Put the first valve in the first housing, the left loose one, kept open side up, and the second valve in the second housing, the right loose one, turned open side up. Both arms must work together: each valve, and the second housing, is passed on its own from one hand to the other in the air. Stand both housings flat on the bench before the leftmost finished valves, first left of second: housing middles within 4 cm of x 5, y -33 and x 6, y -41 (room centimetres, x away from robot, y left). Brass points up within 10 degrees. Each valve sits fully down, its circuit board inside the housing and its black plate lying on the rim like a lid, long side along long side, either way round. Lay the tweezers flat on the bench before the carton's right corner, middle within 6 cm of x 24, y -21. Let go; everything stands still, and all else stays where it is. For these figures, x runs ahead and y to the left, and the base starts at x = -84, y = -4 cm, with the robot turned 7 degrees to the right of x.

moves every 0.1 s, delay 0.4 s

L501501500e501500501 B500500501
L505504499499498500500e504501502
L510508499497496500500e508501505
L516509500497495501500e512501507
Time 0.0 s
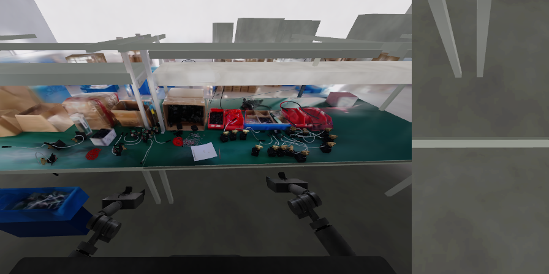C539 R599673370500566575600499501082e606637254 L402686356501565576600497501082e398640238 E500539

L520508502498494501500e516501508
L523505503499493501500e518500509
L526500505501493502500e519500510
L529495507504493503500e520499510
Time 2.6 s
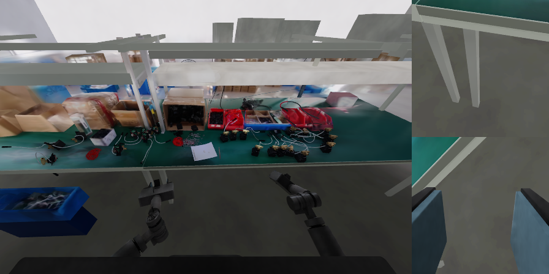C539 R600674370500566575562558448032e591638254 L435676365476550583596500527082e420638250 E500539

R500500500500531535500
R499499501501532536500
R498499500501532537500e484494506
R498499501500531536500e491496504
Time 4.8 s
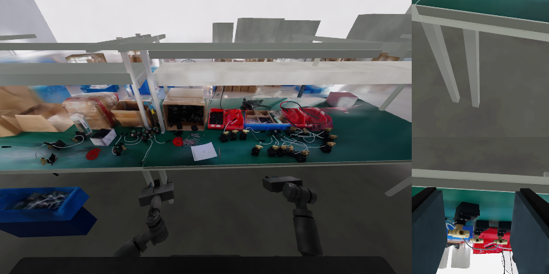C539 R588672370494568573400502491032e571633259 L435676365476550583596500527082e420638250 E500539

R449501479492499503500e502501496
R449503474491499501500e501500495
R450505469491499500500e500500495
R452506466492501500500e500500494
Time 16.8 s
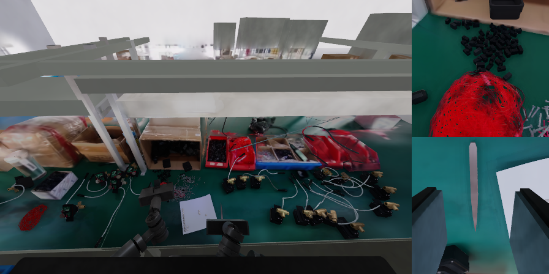C538 R519676317500591542400500501032e567630251 L434673368477550584596500527082e419635252 E500539

hold
hold
hold
R498503504e502500506
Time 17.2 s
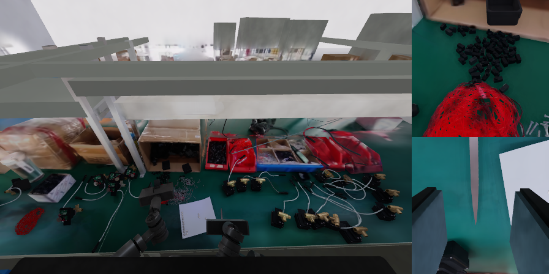C539 R519681312500591542400500501032e568635248 L434678363477550584596500527082e419640248 E500539

R494510513501498500500e508498521
R496518523e516496535
R504523529e519493542
R512521530500502499500e518491539
R513513522500503499500e512492526
R506505509e504497510
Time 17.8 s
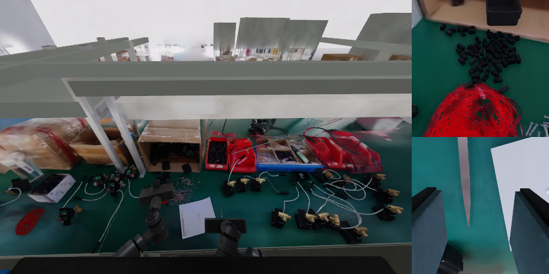C539 R517687318499591542400499499032e572633257 L434678363477550584596500527082e419640248 E500539

R501501502
hold
hold
hold
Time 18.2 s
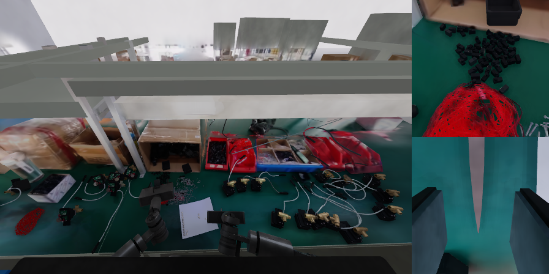C539 R520692325501591542400500502032e576631266 L434678363477550584596500527082e419640248 E500539

R500502499
R500503498
R500506497
R500508496
R500508496e504498506
R500508496500500499500e504497508
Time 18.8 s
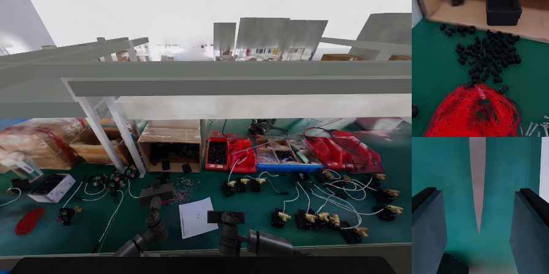C539 R520692325500591542400500502032e576631267 L434678363477550584596500527082e419640248 E500539

R502507499
R500506500
R500505500
R500504500
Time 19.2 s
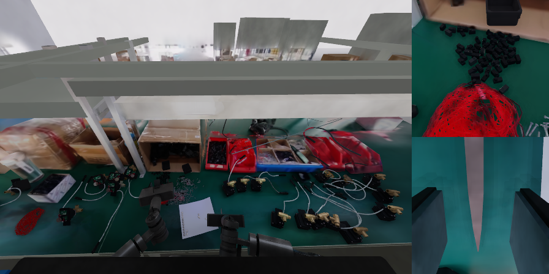C539 R520696323501591542400500502032e577631267 L434678363477550584596500527082e419640248 E500539

R500503500
R501502500e504497508
R501501500500500500476e504497508
R501500501501500500476
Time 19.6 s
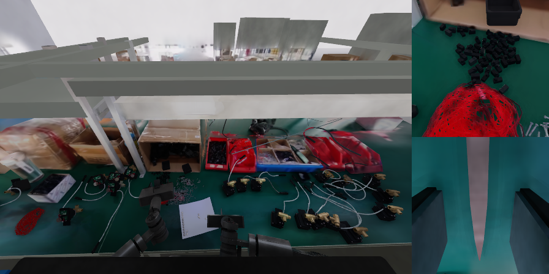C539 R521698324501591542400501502032e577631268 L434678363477550584596500527082e419640248 E500539

R500501499500500500490
hold
hold
hold
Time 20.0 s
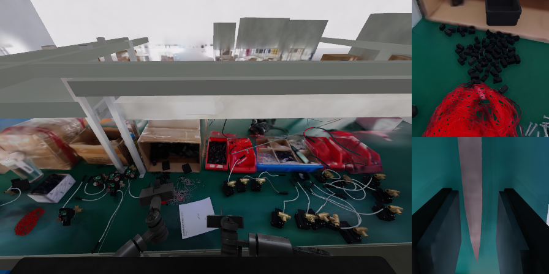C539 R520698324501590543400500502008e578630269 L434678363477550584596500527082e419640248 E500539

R501497500
R501495500
R500491500
R500488500
R500487501e503495510
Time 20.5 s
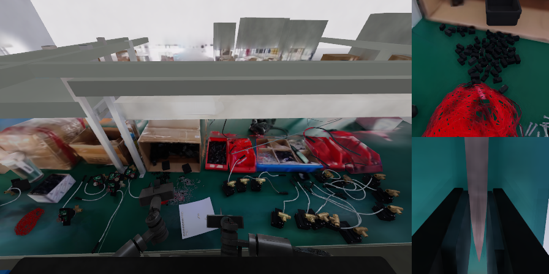C539 R520698323501591542400500502007e578630269 L434678363477550584596500527082e419640248 E500539

R499487500e503494511
R500486501
R500487501
R499490501
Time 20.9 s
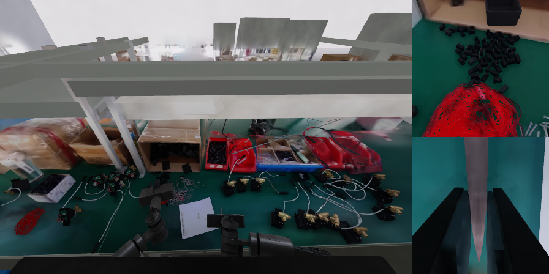C539 R520693323501591542400500502007e579630271 L434678363477550584596500527082e419640248 E500539

R499493500
R500496500
Re502497506
Re502497505
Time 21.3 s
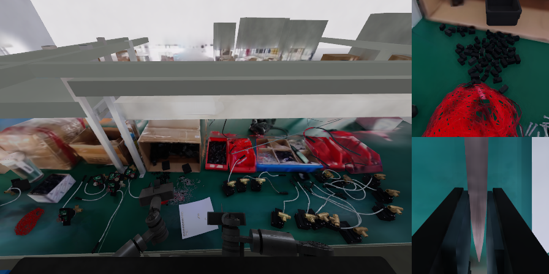C539 R521688323502591542400501502007e579628273 L434678363477550584596500527082e419640248 E500539

hold
hold
hold
B506499500
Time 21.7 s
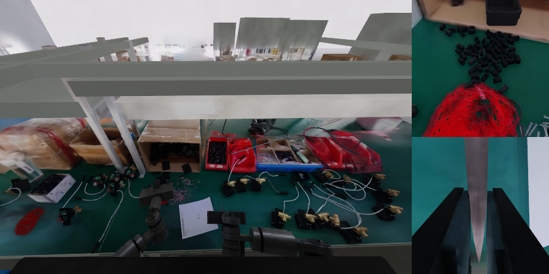C539 R521687323501591542400501502007e580628274 L434678363477550584596500527082e419640249 E500539

B511499500
B515499500
B518499500
B519499500
B519499501
B519499500
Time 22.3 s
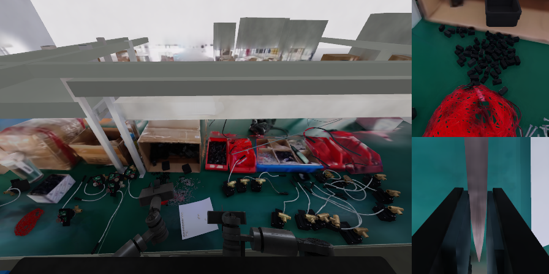C539 R521687324501591542400501502007e580628276 L434678364477550584596500527082e419640250 E500539

B519499500
B519499500
B519500500
B519500500
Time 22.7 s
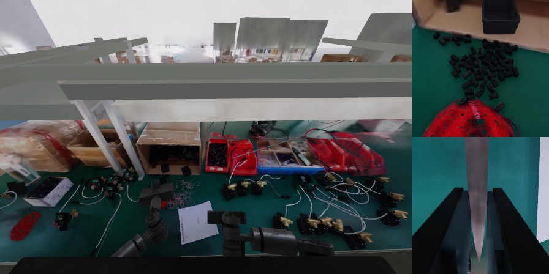C538 R522683327501591542400501501007e581624279 L435673366476550583596500528082e420636251 E500539

B519500500
B519500500
B519500500
B519500500
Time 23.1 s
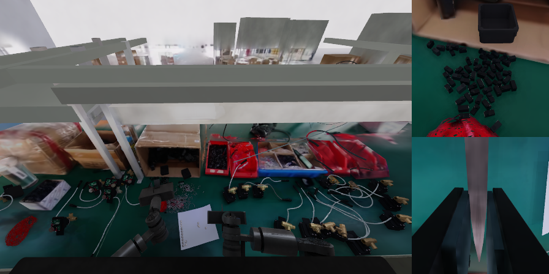C539 R524687325501591542400501502007e583627276 L438677365477550584596500527082e422640250 E500539

B519500500
B519500500
B519500500
B519500500
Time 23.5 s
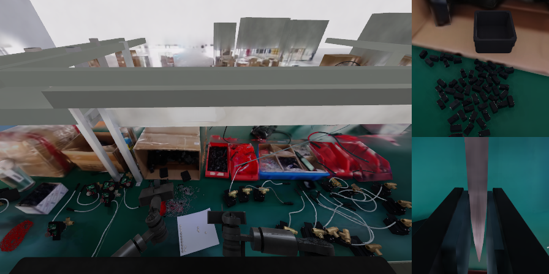C538 R521686332501591542400501502007e580627283 L435677372477550584596500527082e419640257 E500539

B519500500
B514500500
B509500500
hold
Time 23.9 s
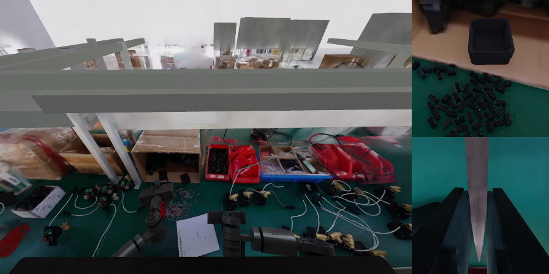C539 R520683326502591542400501502007e578624277 L433674367477550584596500526082e417637252 E500539

hold
hold
hold
L502503503e499499506
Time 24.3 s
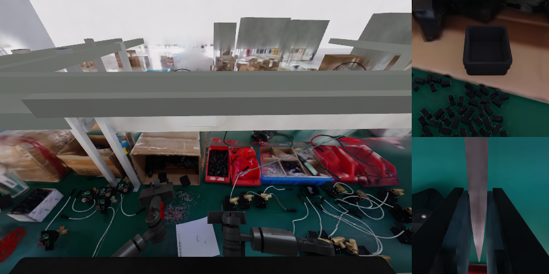C539 R520685325502591542400501503007e578626276 L434676366478550584597500526082e417639253 E500539

L506508512500501500500e493498519
L505513522e486495532
L497514527e482492538
L488511525e483491534
L487506516500499501500e488493521
L494501507e496497509
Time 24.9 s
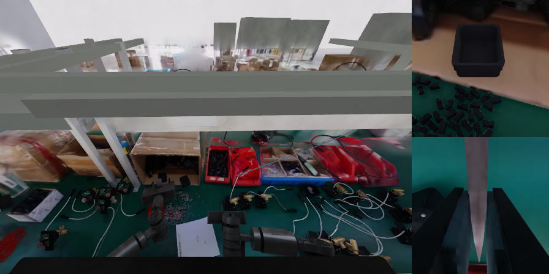C539 R520685325502591542400501503007e578626276 L436680372479550584597499525082e414637260 E500539

L499500502
hold
hold
hold
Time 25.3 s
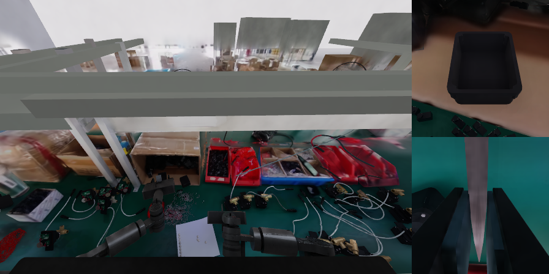C539 R520685325502591542400501503007e578626276 L432683378477550584597500526082e409635268 E500539

R498500502500498500500 L500501500500500500491
R496500504500497500500 L500503501500500500491
R494499507500495500500 L500504501
R493499510500492500500 L500505501
R493499511500492500500 L500506502e496497508
R493498511500493499500 L500506503e495496510
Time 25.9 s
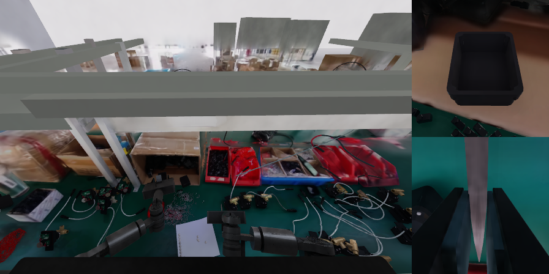C539 R519685326501591542400500501007e579625277 L432684378477550584597500526075e409634269 E500539

R493498511501493499500e502490515 L499505504
R493499511501492500500e504490515 L499505504
R495499513500491500500 L498505505
R496500512500492500500 L499504505
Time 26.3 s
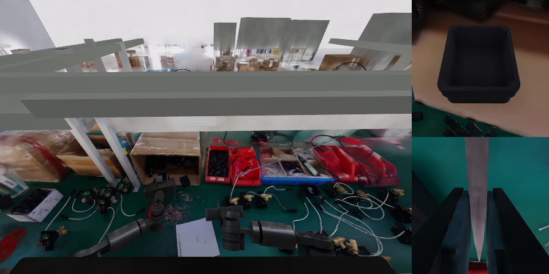C539 R516685331496591541401501489007e579623280 L432686379478550584597499526074e409634271 E500539

R496500512500492500500 L499503506
R496501512500491500500 L498503506
R496500513501492500500 L498503506e497495511
R496500513500492500500 L499503505e497494511
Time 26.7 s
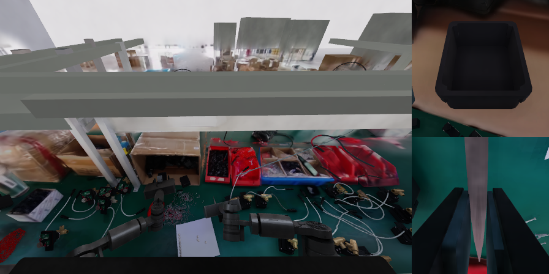C539 R512685336489591541403500474007e580619286 L431688381477550584597500526074e409632275 E500539

R496501512500491500500e502489512 L499502506
R497500513500491500500 L498503505
R498500514500492499500 L499502504
R496500513501492499500 L499502504
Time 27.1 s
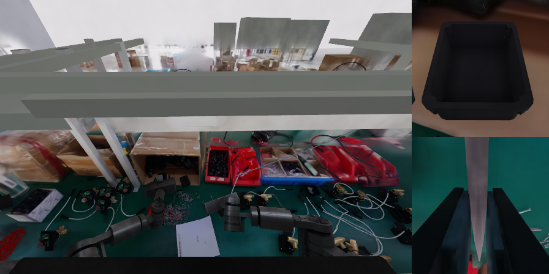C539 R510685341483591539408500461007e581616289 L431689383478550584597499526074e409630278 E500539

R496501512501491500500 L499502503
R495500512500491500500 L499502503
R496500512500492500500 L500501502
R496501512500493500500 L500501502
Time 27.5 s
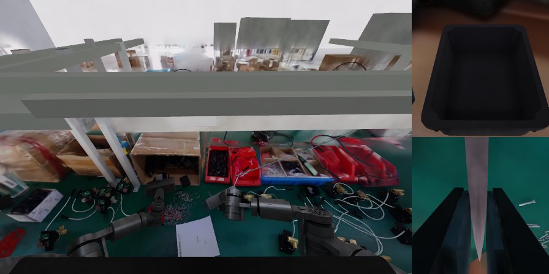C539 R509685346479591536414501449007e581612293 L430691385477550584596500526074e409629280 E500539

R497505510500496500500 L500501501500500501464
R496508508500498500500 L500500500500500501464
R496510505 L500500500500500500480
R495510505 L500500500500500500487
